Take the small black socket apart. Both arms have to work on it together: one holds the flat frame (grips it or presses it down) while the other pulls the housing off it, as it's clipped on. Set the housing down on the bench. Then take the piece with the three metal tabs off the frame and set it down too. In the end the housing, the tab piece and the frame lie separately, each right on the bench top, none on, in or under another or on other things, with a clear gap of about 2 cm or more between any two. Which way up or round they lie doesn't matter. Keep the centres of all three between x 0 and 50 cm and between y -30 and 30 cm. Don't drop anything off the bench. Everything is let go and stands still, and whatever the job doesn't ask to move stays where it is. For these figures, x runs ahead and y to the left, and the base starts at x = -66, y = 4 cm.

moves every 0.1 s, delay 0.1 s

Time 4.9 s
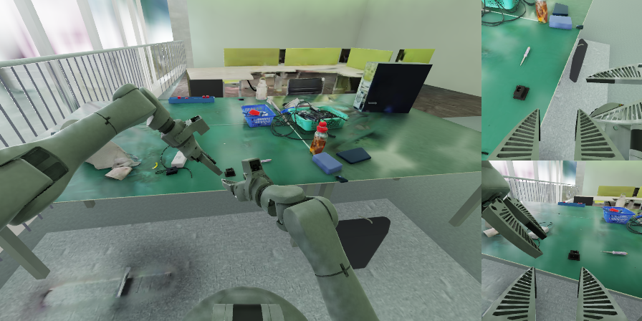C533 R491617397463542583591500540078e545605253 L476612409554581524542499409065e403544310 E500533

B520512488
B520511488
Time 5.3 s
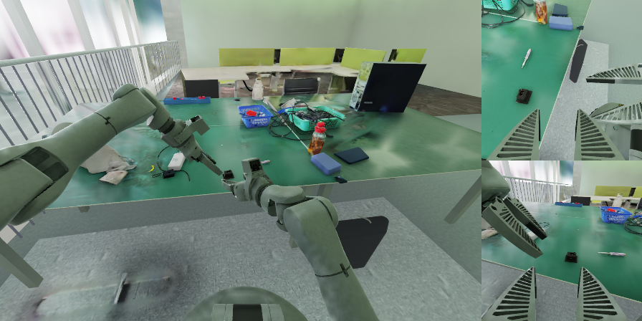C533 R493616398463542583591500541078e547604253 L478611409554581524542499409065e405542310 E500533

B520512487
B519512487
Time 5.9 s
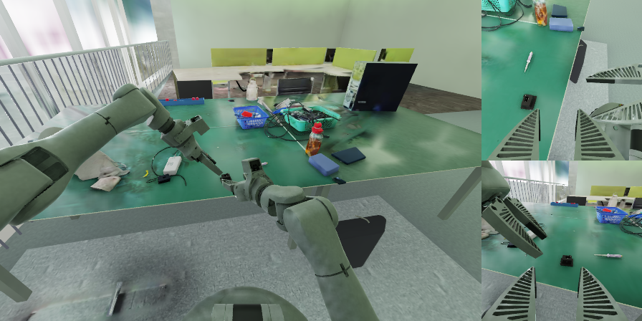C531 R492608399464542583592500540078e544597254 L477604410554581524542499409065e403535312 E500533

B520512487
B520512487
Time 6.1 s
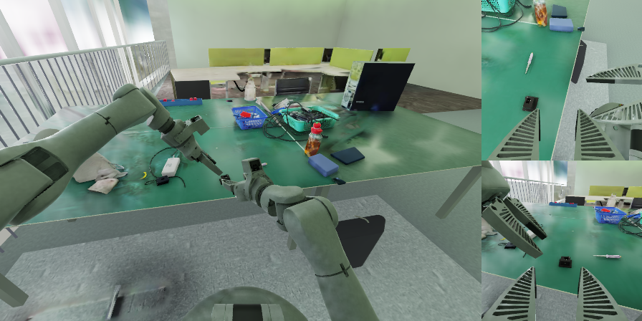C532 R497615398463542583591500541078e551603253 L482610409554581524542499409065e409541310 E500533

B520512487
B519512487
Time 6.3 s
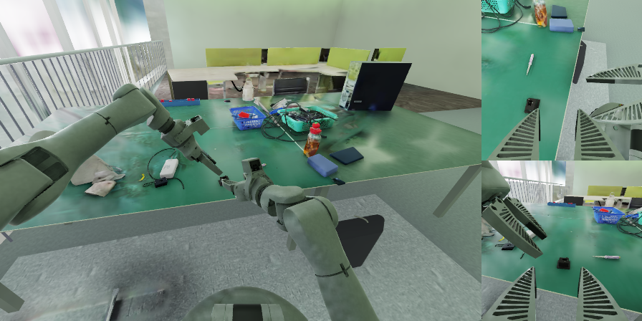C533 R495615391464542583592500540078e548603246 L480610403554581524542499409065e407541304 E500533

B519512488
B519512488
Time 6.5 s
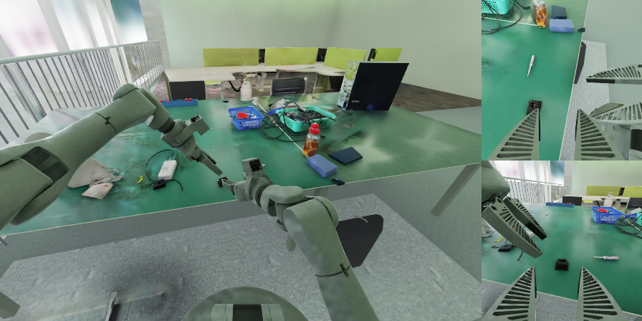C533 R490614401463542583591500540078e544602256 L475609412554581524542499409065e402540313 E500533

B519512488
B519512487
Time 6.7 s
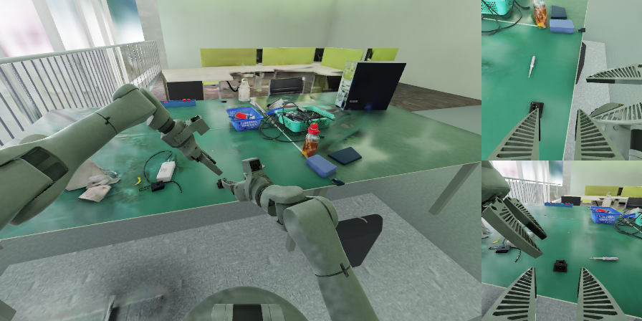C532 R491609396465542584592500539078e542598251 L476605408555581523541499409065e401536310 E500533

B519512487
B519512487
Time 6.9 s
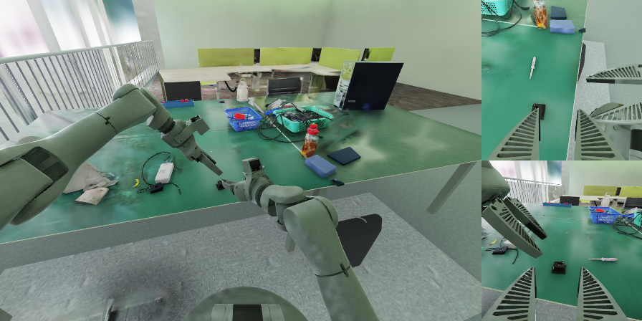C532 R493617398464542583592500540078e546605253 L478612409554581524542499409065e405543311 E500533

B519511487
B520511488
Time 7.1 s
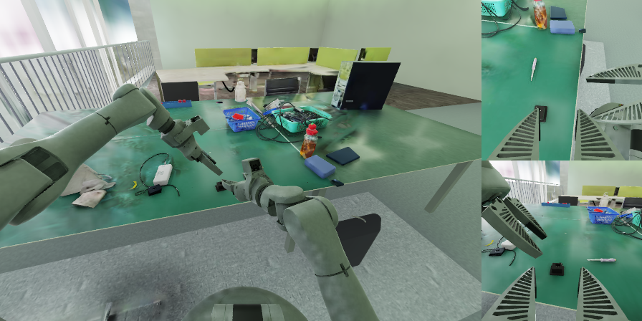C532 R494615398463542583591500541078e548603254 L479610409554581524542499409065e406541310 E500533

B520512488
B520512488
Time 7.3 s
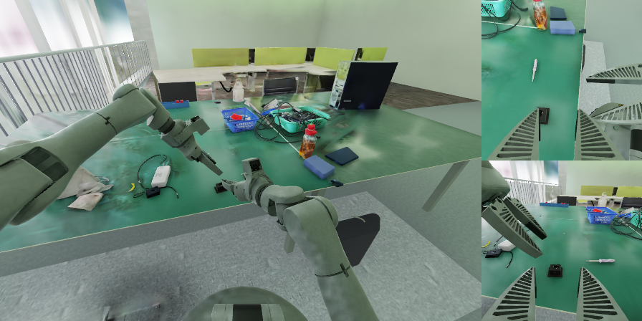C533 R492616395463542583591500541078e546605250 L477612406554581524543499410065e404543307 E500533

B519512488
B519512487
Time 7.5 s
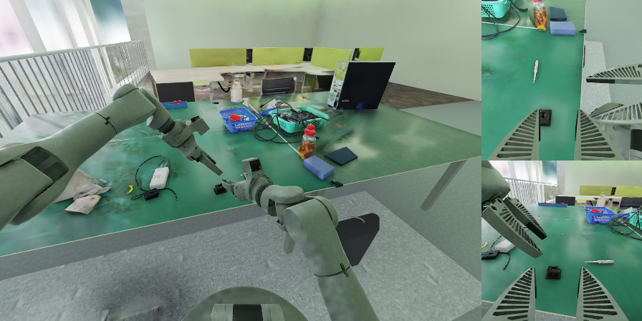C533 R495617395464542583592500540078e548605250 L480612406554581524542499409065e406543307 E500533

B519512487
B519512487
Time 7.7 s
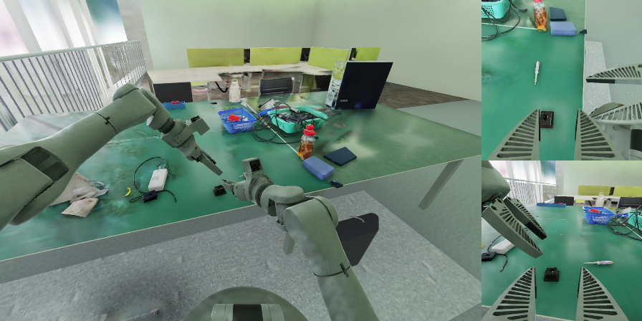C533 R492616397462542583591500542078e548604254 L477611409554581525543499410065e405542309 E500533

B519512487
B519512488
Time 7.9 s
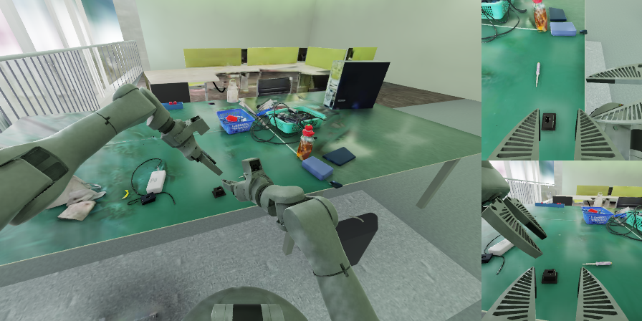C532 R494613400464542583592500540078e546601255 L479608412554581524542499409065e405539313 E500533

B519512488
B519512488
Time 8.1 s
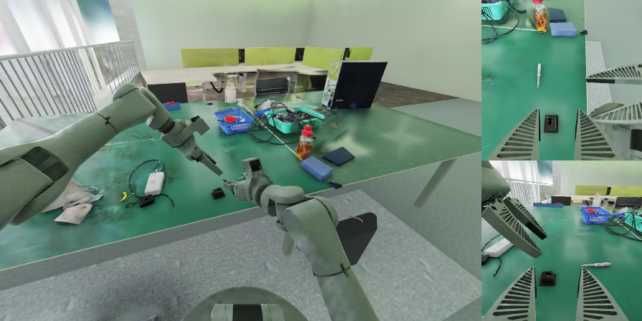C533 R493617398463542583591500541078e546605253 L478612409554581524542499409065e405543311 E500533

B519512487
B519512487
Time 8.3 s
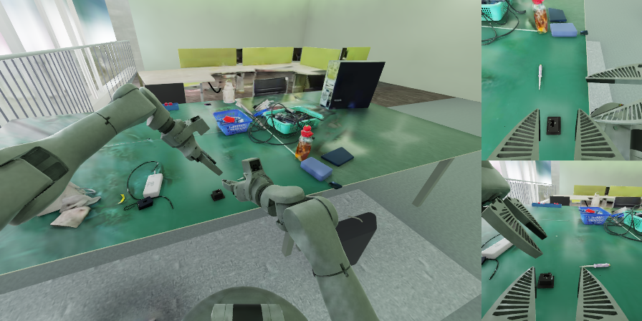C532 R493614395463542583591500541078e547602251 L478609406554581524542499409065e405540308 E500533

B515510491
B511507495
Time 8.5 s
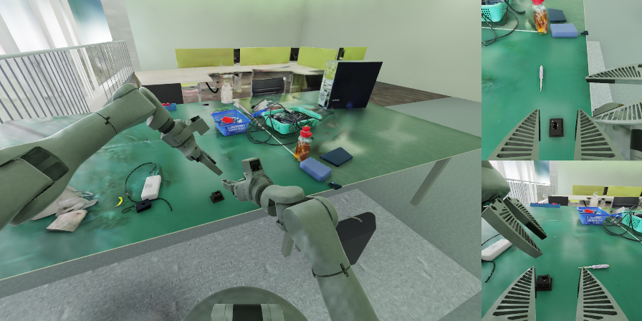C533 R495615397463542583591500541078e549603253 L480610409554581524542499409065e407541310 E500533

B507505497
B504503499
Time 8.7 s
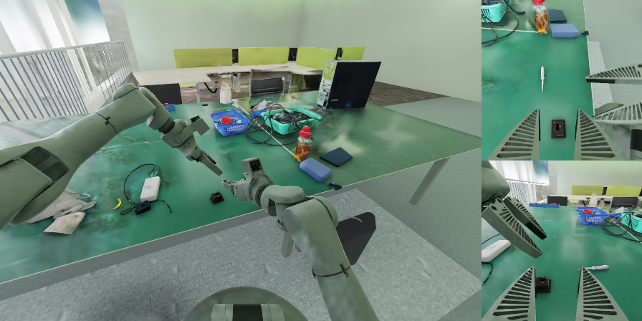C533 R489614398462542582591500542078e546602254 L474609409554581525544499410065e403540308 E500533

hold
hold
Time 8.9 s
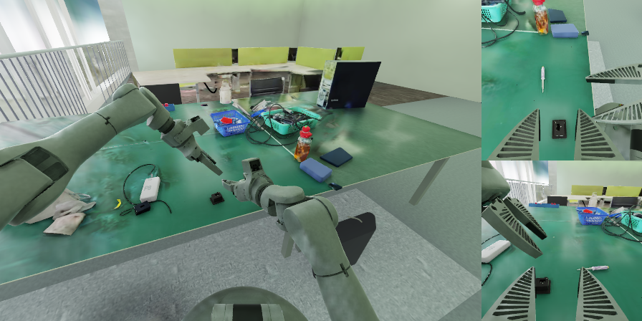C533 R489614397462542582591500542078e546602254 L474609408554581525544499410065e403540308 E500533

hold
R492513503500500500496 L500512500500500502491
R484525506 L500523500499500503491
R485527505 L500525499499499503500
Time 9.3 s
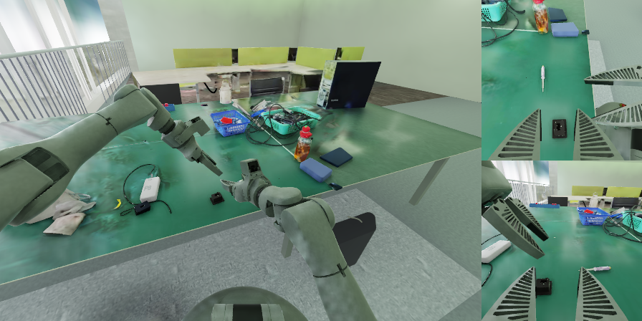C533 R487616398461542582590499543075e545602254 L474611408553581525544499410058e404541308 E500533

R485528505499499500495 L500527499499499503492
R484530506499499500495 L499531498498499504492e505499504
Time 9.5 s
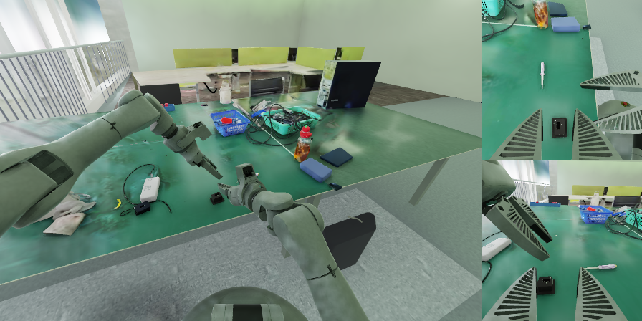C533 R483623399461542582590500543071e544602254 L474617408551583525545499411052e405542309 E500533

R485528506 L500530498498500504495e506498505
R491515503 L498511504
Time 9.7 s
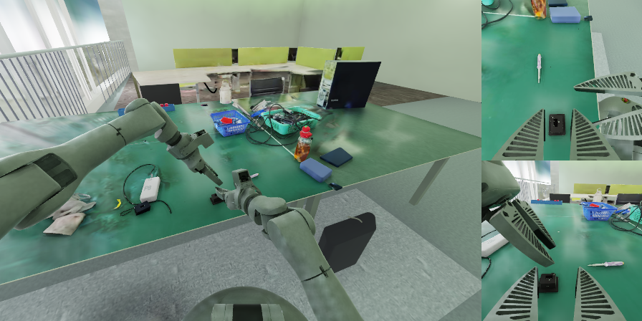C533 R481627400460542581590500544069e544602254 L474623407549584523545498411047e406542310 E500533

R493512503 L499510503
R492513504 L499515502500499502500
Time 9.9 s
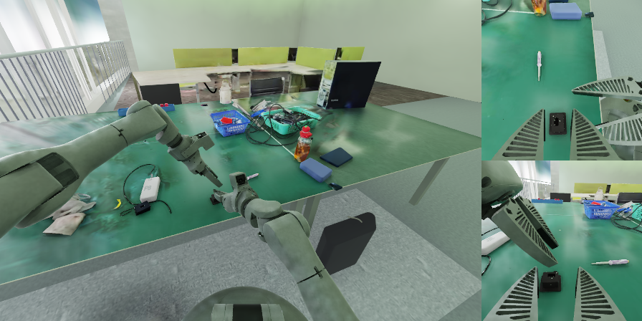C533 R479630401460542581590500544069e543601254 L474625408548585523545499411047e406542310 E500533

R493515503 L499519500
R495511503 L500516499
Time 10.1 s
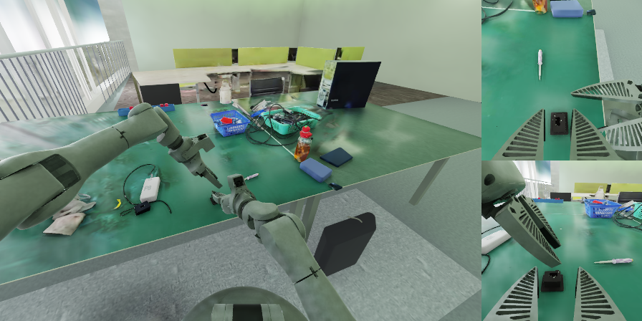C533 R477633401460542581590500544069e542601254 L474627408547585523545499411047e407543310 E500533

R496509503 L499514499
R497507502 L500512499500500502500e502497502
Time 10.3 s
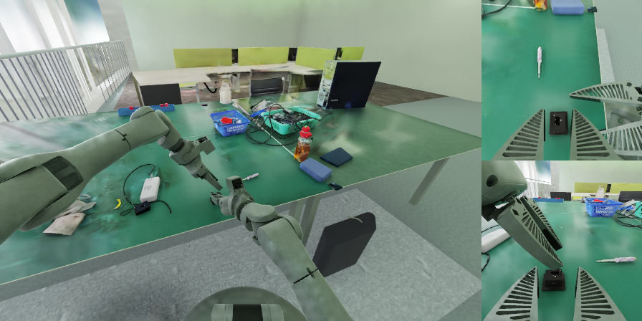C533 R475635402460542581590500544069e541601255 L474630408547585523545499411047e408544311 E500533

R498507502 L500510499e502496503
R498506502 L498502503
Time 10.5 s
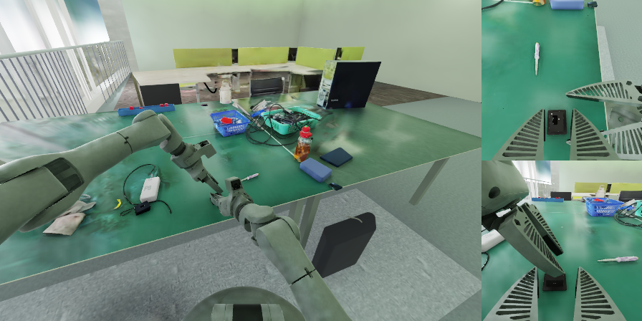C533 R475636402460542581590500544069e541601255 L474633407546586522545499411047e408544311 E500533

R498505502 L499503503
R498505501 L499505501
